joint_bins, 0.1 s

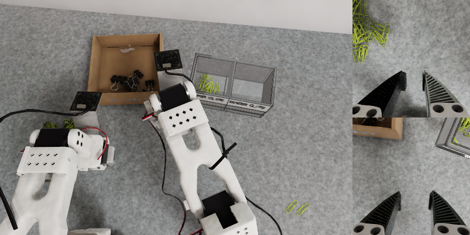R joints -32 40 -45 88 -102, 244 5 73, 12 6 -99, 23 -97 -3, 32. L joints -13 -16 29 76 -90, 160 125 75, 0 0 -100, 7 -100 0, 19. Camera 113 -19 497, 31 6 -95, 10 -99 -3

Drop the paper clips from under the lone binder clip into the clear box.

131 110 157 116 127 76 128 128 128 128 128 43
